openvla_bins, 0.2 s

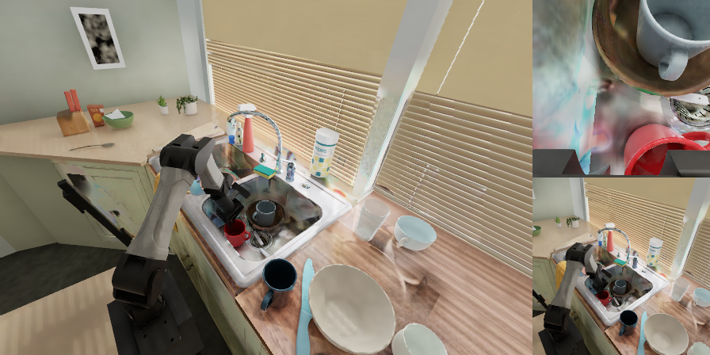R -167 205 951, 25 59 77, 70 44 -56, 28. Camera 611, 5 -80 -59

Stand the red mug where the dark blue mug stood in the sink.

128 128 128 128 128 128 98
